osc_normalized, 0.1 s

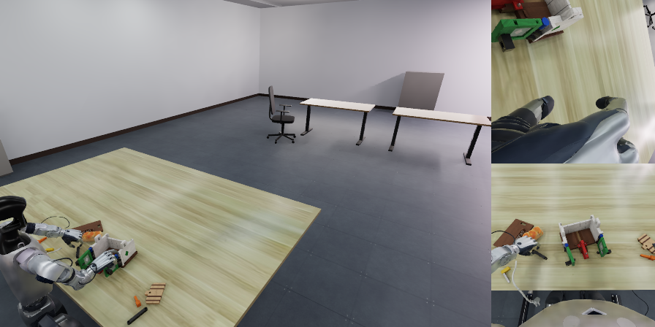R 241 -251 214, 73 29 -62, 68 -20 70, 41, tips -2 69 136, 0 124 134, -12 81 87, -26 81 86, -39 85 77. L 271 223 37, -7 -10 -99, 87 -50 -1, 21, tips 3 80 132, 2 115 133, 12 82 88, 27 82 88, 40 85 79. Camera -206 -1270 1109, 76 50 -41, 55 -84 0

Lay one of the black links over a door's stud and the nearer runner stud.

[0.000, 0.000, 0.000, 0.000, 0.000, 0.000, 0.02, 0.001, -0.006, 0.001, 0.000, 0.000, 0.000, 0.000, 0.000, 0.000, 0.000, 0.000, 0.000, 0.000, 0.000, 0.000, -0.002, 0.001, -0.034, 0.000, 0.000, 0.000, 0.45, 0.000, 0.000, 0.000, 0.000, 0.000, 0.000, 0.000, 0.000, 0.000, 0.000, 0.000, 0.000, 0.000, 0.000, 0.000]
